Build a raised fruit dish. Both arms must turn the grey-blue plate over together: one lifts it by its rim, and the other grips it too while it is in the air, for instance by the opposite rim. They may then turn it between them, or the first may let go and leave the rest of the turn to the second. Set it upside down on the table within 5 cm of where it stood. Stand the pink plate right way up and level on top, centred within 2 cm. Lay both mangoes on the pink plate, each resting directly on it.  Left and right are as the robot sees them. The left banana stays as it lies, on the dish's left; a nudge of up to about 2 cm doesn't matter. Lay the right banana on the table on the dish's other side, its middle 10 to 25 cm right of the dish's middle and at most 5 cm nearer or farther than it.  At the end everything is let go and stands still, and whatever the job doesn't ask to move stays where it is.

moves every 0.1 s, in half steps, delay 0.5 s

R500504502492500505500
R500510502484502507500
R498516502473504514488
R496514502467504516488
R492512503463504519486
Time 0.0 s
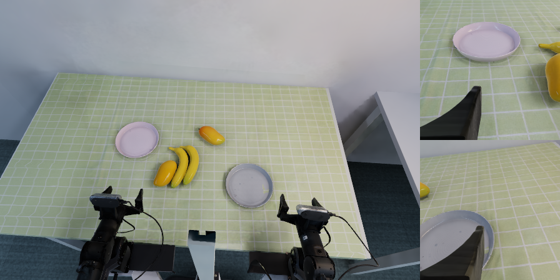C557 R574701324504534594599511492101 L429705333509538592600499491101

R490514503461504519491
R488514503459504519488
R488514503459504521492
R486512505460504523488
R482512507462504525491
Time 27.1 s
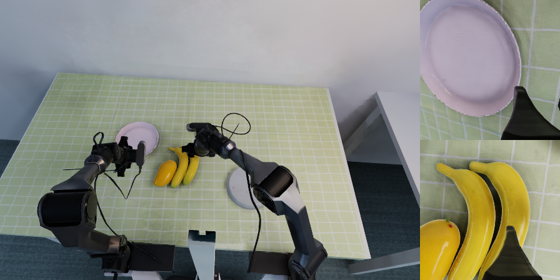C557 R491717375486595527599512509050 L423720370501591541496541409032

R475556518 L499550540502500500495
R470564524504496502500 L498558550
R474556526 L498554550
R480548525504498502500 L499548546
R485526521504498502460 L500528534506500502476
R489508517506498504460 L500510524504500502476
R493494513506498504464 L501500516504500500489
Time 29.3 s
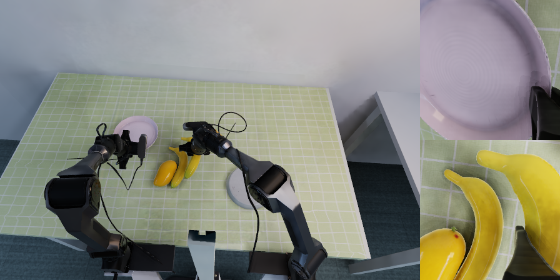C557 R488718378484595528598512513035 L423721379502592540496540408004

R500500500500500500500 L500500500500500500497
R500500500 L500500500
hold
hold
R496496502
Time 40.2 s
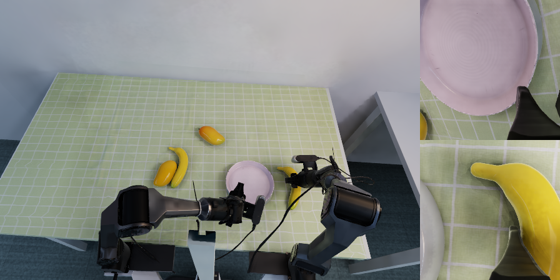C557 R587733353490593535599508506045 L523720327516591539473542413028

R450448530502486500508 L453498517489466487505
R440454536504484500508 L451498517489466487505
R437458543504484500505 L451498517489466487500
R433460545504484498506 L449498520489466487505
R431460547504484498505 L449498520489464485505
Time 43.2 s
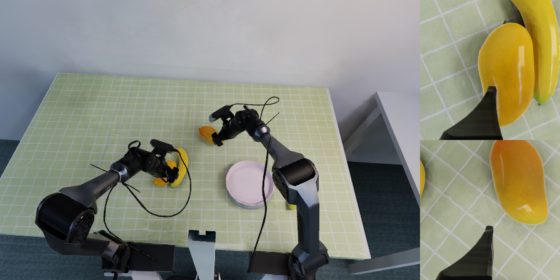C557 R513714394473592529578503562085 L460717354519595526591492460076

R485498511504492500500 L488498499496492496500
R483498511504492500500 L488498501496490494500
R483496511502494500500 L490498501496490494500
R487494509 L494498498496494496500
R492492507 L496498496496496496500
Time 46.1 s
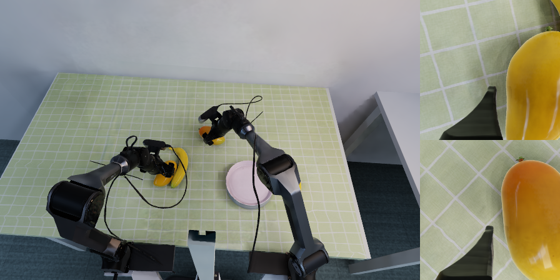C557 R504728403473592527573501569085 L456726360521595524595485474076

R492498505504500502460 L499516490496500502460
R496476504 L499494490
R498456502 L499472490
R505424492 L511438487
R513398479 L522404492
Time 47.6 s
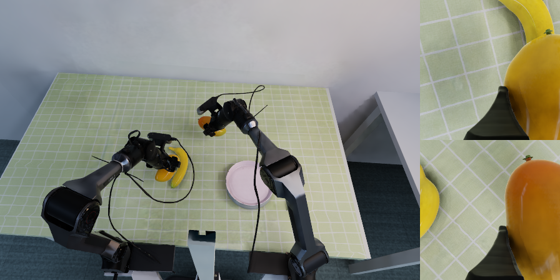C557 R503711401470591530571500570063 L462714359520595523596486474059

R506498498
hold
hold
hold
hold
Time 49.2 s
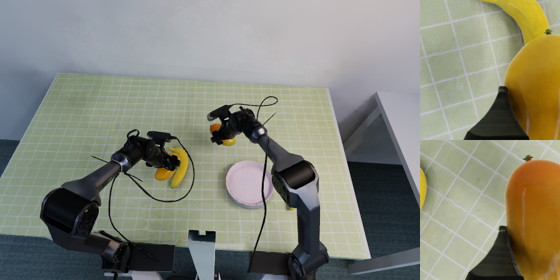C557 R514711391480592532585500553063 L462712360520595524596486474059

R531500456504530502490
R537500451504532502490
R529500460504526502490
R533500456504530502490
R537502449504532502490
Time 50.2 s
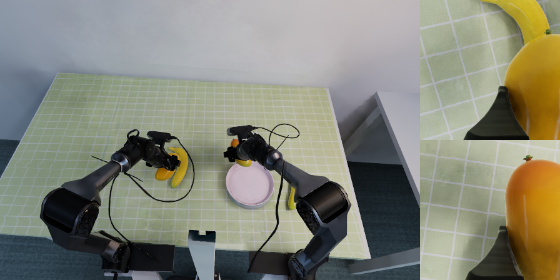C557 R531711370497592540599498511063 L462712360520595524596486474059

R544506443500534498490
R537506451500528498490
R542508447500530498490
R546508443498534498490
R539508451498528498490
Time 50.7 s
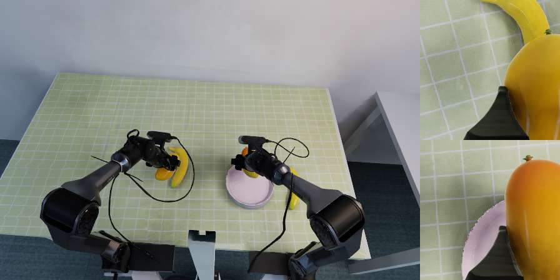C557 R539710360505591542599499489063 L462712360520595524596486474059

R526536468498518498490
R515564481498510496490
R507560489
R498556496
R496552500
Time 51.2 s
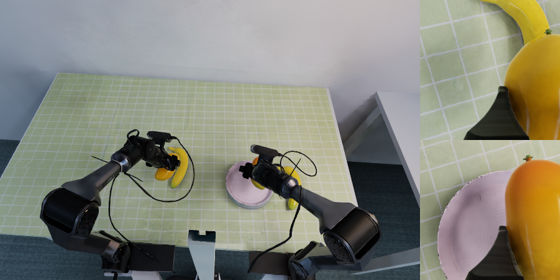C557 R547711349514590540595500467063 L462712360520595524596486474059

R494540500500496500514
R496526500500496500513
R496514500500496498511
R496510498
R498510498
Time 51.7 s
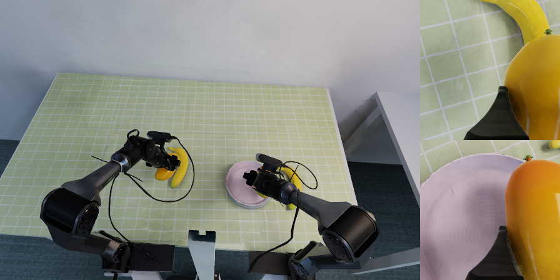C557 R551719345518590538591499459063 L462712360520595524596486474059

R498512496
R498510498 L522500498
R498506498 L544500495500502500490
R497490492 L568500491
R495476488 L580504490498504500490
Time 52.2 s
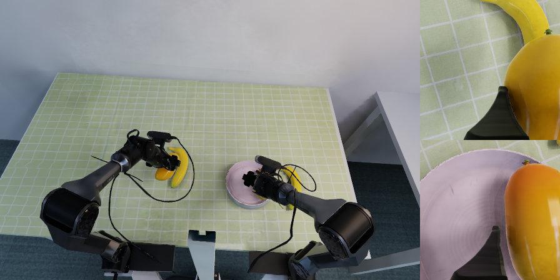C557 R551722346518590540592500460074 L462712360520595524596486474059

R495466484 L578504491
R501452480 L578506491498502502490
R504438478 L580506490498502502490
R505434480 L576506491
R525436484504502502509 L578506491498504502490
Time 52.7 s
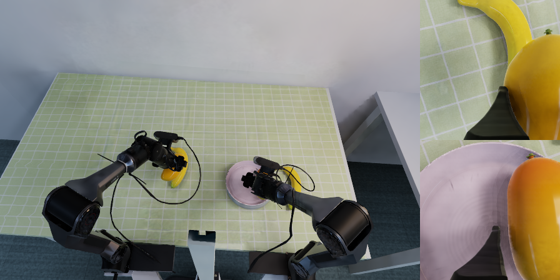C557 R550723345518590539592498462074 L469711359521595524595486472059

R545438487506502502509 L579508488
R553444490508502501505 L577508489
R563448488506502500508 L577508489498502502490
R567450485506502500508 L579506488498504502490
R565452485504500500500 L576506491
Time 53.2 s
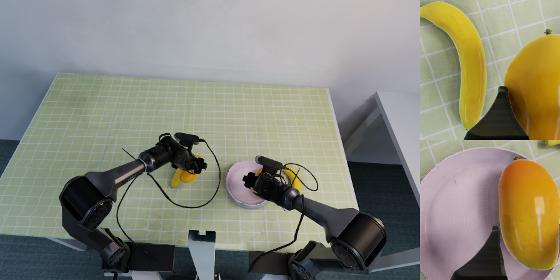C557 R550714341518590540592498462076 L486710357522595524594486470059

R565450485506500500507 L577506489
R565450485506500500507 L579508488498502504490
R559452486 L575508489498504504490
R549458489504498500505 L575508489
R537460491 L577508489498504502490
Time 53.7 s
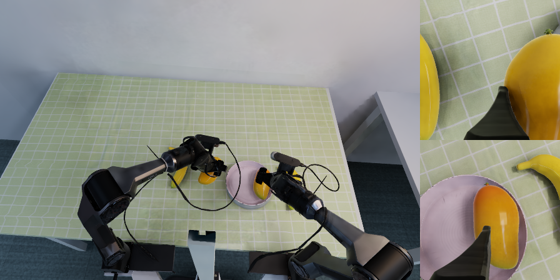C557 R561702341517587546592502462090 L504710355522595523593486467059

R528462496506498502500 L576508491
R514472499506498502500 L554540492
R504480500 L530570496
R498486500 L512566499
R498486500 L504562502
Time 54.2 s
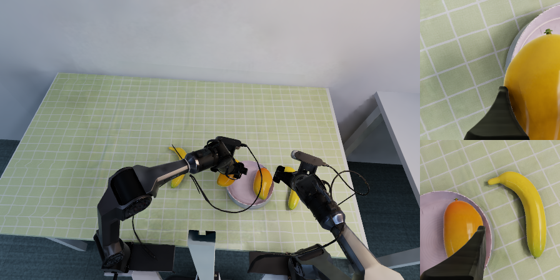C557 R573695338519586548592502461099 L521710353522595523592487464059

R498488500 L502558500
R498488502 L500544500500502502514
R498490502 L498530500500502502513
R498492502 L498518500500502502511
R498496500 L498514500
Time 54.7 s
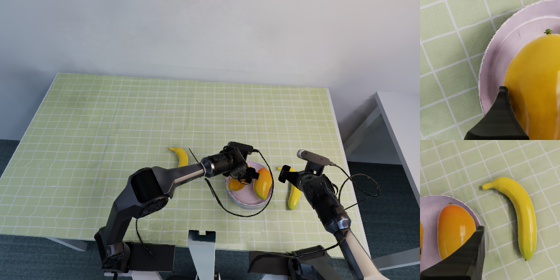C557 R576692338519585549592502462100 L530718352522595522592487464059

L496516498
L496514498
L492494495
L487470489
L473446484
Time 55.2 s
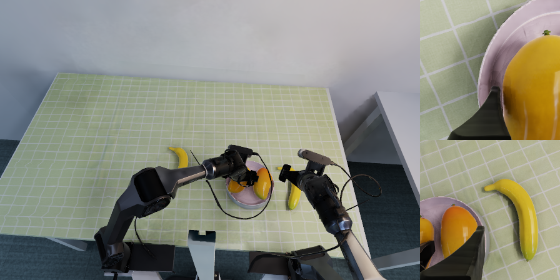C557 R576691338517584551592504462100 L530722352522595522592487464071

L458426479502500500500
L463436483
L449448486502500498511
L435458489504500496511
L427464491504500496506
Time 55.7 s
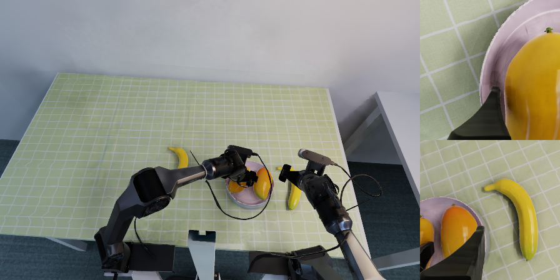C557 R576691338518584551592504462100 L529721351522595522592487464071

L425458495506500494508
L424456497507500491508
L428458497507500491500
L434458497505500492508
L440462496505500492508
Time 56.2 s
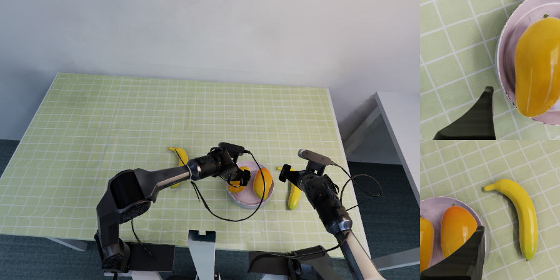C557 R576691338518584551592504462100 L520710347523594524592487463081

L448468496504500494500
L456474497504500494500
L468480496
L474484498
L478484498
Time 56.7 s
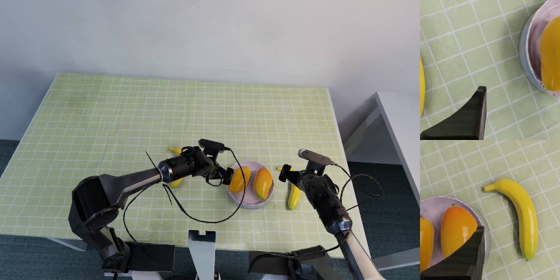C557 R576691338518584551592504462100 L505701346527592528591485462094

L480486497500500496500
L480488495
L480490495
L480490495500498496500
L482492495
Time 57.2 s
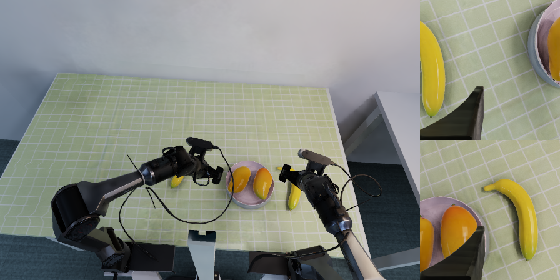C557 R576691338518584551592504462100 L497697346530591530591483461096

L486494497
L494496498
L496496498
hold
hold
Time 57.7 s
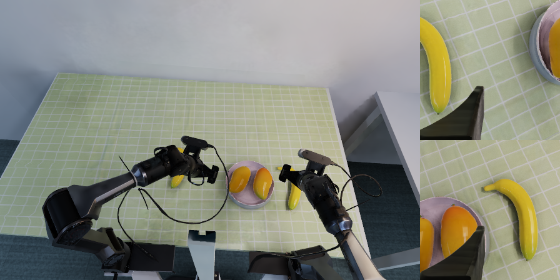C557 R576691338518584551592504462100 L494695346531590531590482461096

hold
hold
hold
hold
hold
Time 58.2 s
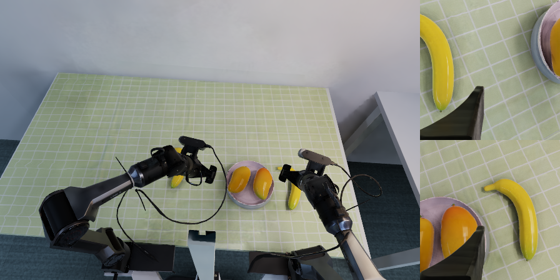C557 R576691338518584551592504462100 L493694345532590531590481461096

hold
hold
hold
hold
hold
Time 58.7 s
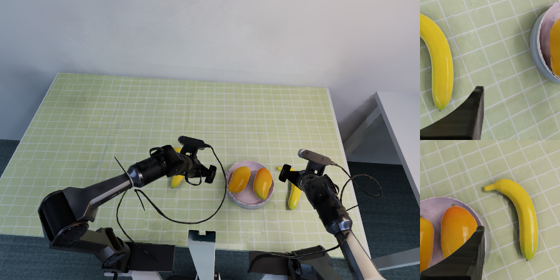C557 R576691338518584551592504462100 L493694345532589531590481462096

hold
hold
hold
hold
hold
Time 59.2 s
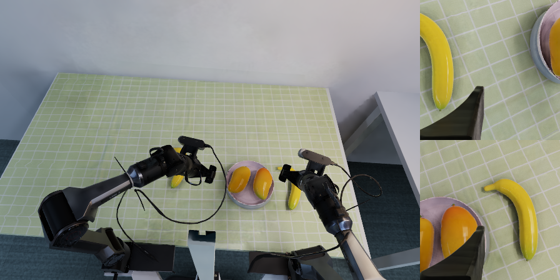C557 R576691338518584551592504462100 L493694345532590531590481462096

done
